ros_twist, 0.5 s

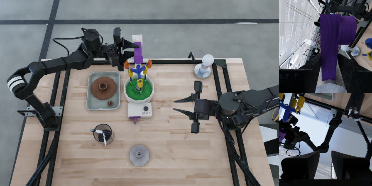R -20 -130 314, 19 95 -27, -94 9 -34, 23. L 231 22 326, 4 -100 0, -32 -2 -95, 30. Camera -294 4 1020, 42 1 -91, 0 -100 -1

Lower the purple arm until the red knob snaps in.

right_twist: {linear: {x: 0.000, y: 0.000, z: 0.000}, angular: {x: 0.00, y: 0.00, z: 0.00}}
right_gripper: {position: 0.024}
left_twist: {linear: {x: -0.006, y: -0.001, z: -0.020}, angular: {x: 0.02, y: -0.35, z: -0.01}}
left_gripper: {position: 0.028}
